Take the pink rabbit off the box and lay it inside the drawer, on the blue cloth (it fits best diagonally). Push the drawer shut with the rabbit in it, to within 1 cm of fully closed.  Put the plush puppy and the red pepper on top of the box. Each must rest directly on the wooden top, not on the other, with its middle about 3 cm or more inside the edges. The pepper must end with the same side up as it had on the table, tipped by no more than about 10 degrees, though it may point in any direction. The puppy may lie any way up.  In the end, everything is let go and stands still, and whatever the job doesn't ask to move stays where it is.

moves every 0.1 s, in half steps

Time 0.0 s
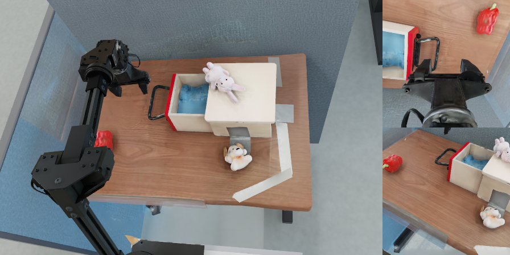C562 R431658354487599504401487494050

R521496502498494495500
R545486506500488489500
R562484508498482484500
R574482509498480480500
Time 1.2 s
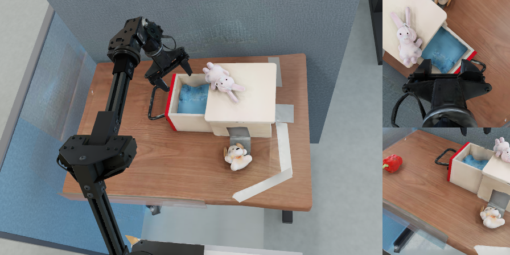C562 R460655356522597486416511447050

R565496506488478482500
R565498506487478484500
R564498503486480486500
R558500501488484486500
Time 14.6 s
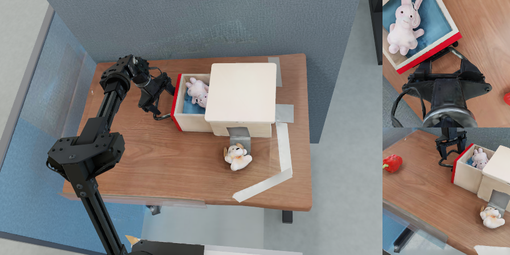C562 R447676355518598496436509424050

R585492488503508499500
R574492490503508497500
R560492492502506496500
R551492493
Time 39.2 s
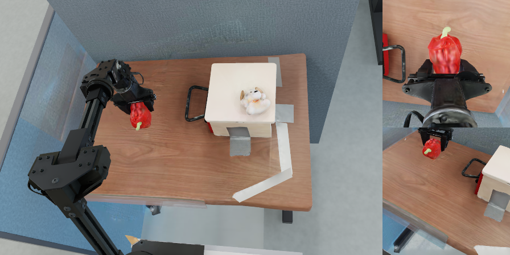C562 R433669348500600498400500496043

R574480516498496499490
R567486515500498500490
R567486515500496500490
R567488515498494499490
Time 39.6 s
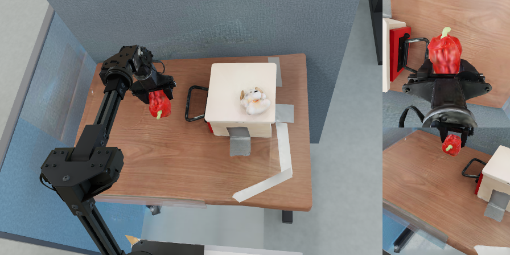C562 R447663352500600499401500490043

R569490516
R570492514498498499490
R572494515498494499490
R567496515500496500490
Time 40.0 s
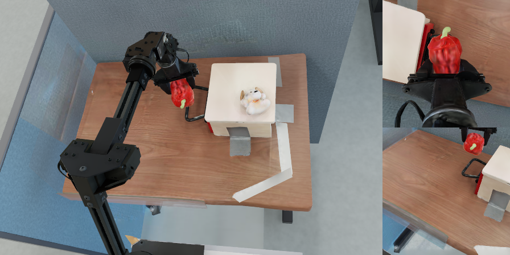C562 R459660354501600498401501485043

R571502512500498500490
R570502514498496499490
R566504513
R542508509500500500490
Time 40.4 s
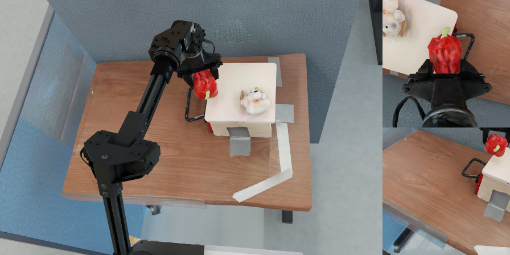C562 R473659357501600498401501483043

R534514508498498499490
R531514509
R534518508
R528516505
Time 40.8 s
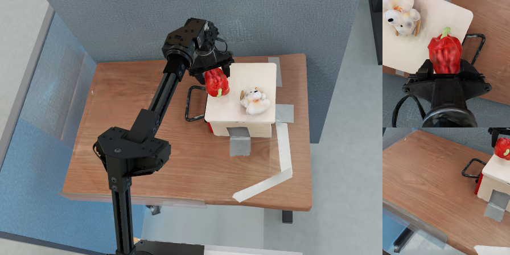C562 R479660358501600498402501481043

R522514505499498502490
R514510504
R507516503
R507518503
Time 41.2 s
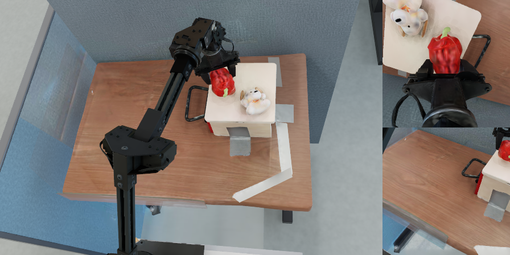C562 R481661359501600498402500480043

R510518506501500498490
R510518506
R508516506
R507512505
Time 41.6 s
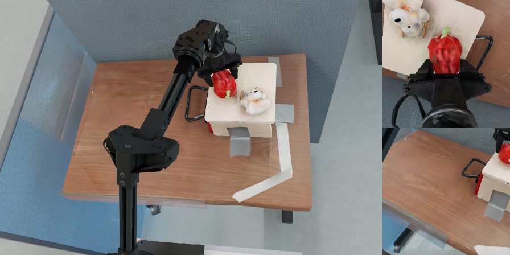C562 R482663359500600497402500480043

R505508504
R503506503
R503506503
R503506503
R502506501
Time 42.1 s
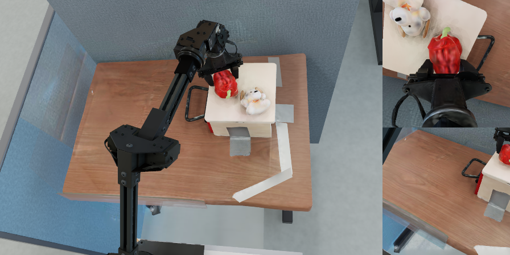C562 R483664359500600497402500480043

hold
hold
R500502500500500500514
R501502498500500500508
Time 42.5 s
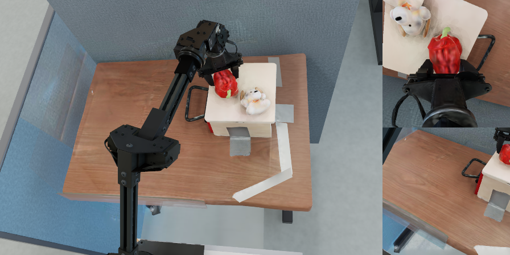C562 R483664359501600498402500480046

R500502500500500500507
hold
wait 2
R489484506
R478468512497498501500
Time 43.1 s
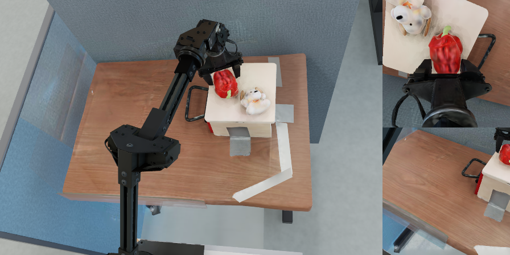C562 R483663360501600498402500480050

R480436507500498500500
R488414502503498497500
R487424484
R480442470501500498500
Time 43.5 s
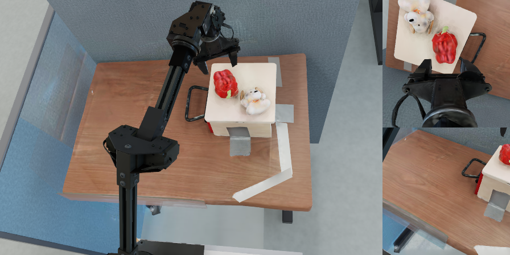C562 R482650358501600498402500480050

R484462476
R490482492
R493494497
R494496500
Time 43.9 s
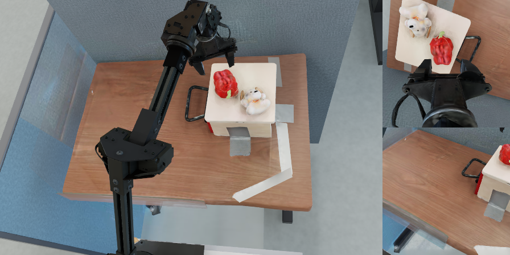C562 R481648356501600498402500480050

R493494501
R496494500
R494494500
R496496500
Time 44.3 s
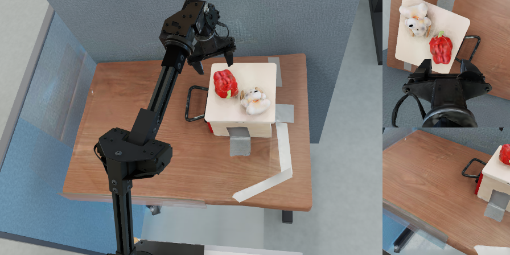C562 R481647356501600498402501480050

hold
hold
hold
hold
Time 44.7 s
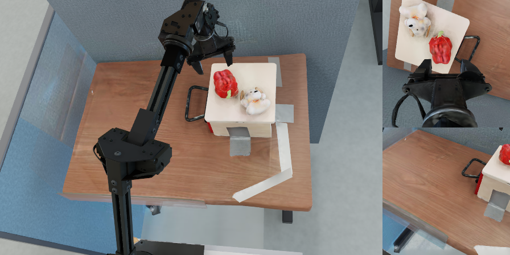C562 R480647356501600498402501480050

hold
hold
hold
hold
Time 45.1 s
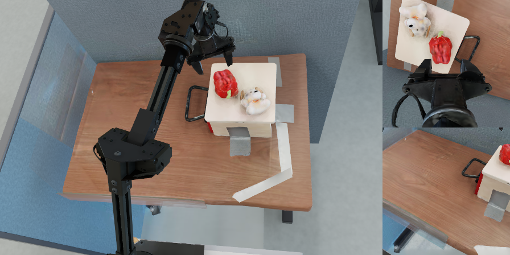C562 R480647356501600498402501480050

hold
hold
hold
hold
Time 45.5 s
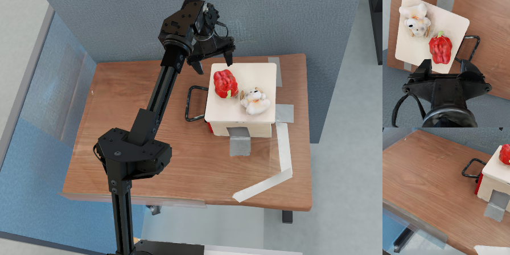C562 R480647356501600498402501480050

done
